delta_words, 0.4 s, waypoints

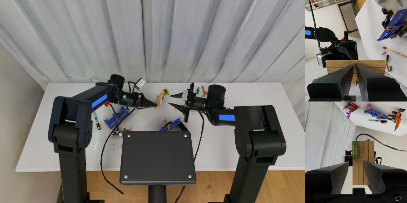R 83 648 404, -95 16 28, -22 28 -93, 31. L 6 644 374, 97 23 -11, -18 93 32, 5. Camera 852, 0 85 52, 100 0 0

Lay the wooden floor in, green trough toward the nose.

R left 31 down 9 away 11 ccw 2 tipright 1 open 1 L right 2 near 3 tipnear 1 tipright 2 close 5
